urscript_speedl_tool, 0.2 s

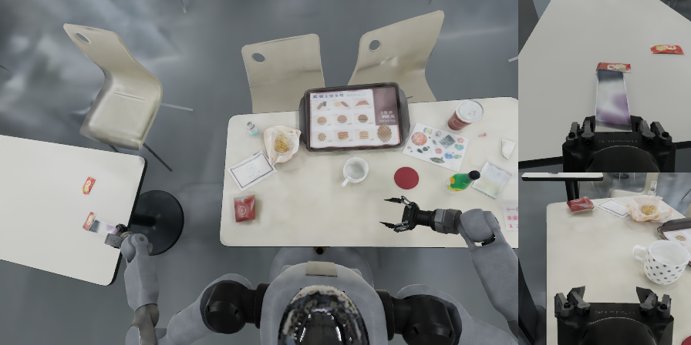R 234 1199 121, -75 62 23, 30 0 95, 79. L -885 1285 55, -75 63 21, 30 3 95, 52. Camera 1314, -17 96 23, 98 18 0

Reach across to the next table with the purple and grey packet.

speedl(in_tool([0.000, 0.000, 0.000, 0.00, 0.00, 0.00]), a=5) # right
rq_move(54) # right
speedl(in_tool([-0.035, 0.007, 0.026, -0.02, 0.18, -0.05]), a=5) # left
rq_move(157) # left
